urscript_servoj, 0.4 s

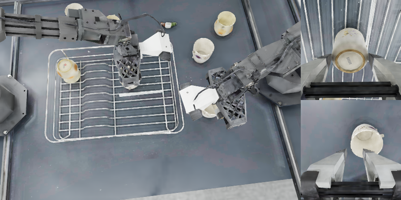R joints 21 -9 36 -1 60 14, -107 -204 117, -1 2 -100, 98 18 -1, 27. L joints 6 22 1 3 68 2, 48 33 90, 0 1 -100, -100 -5 0, 61. Camera -298 -9 794, 33 -2 -94, -11 -99 -2
servoj([0.3631, -0.1585, 0.6355, -0.0109, 1.0470, 0.2361]) # right
rq_move(146) # right
servoj([0.0994, 0.3775, 0.0237, 0.0449, 1.1862, 0.0332]) # left
rq_move(4) # left

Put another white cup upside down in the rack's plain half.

servoj([0.3709, -0.1296, 0.6483, -0.0078, 1.0380, 0.2488]) # right
servoj([0.0990, 0.3700, 0.0249, 0.0455, 1.1899, 0.0371]) # left
rq_move(169) # left
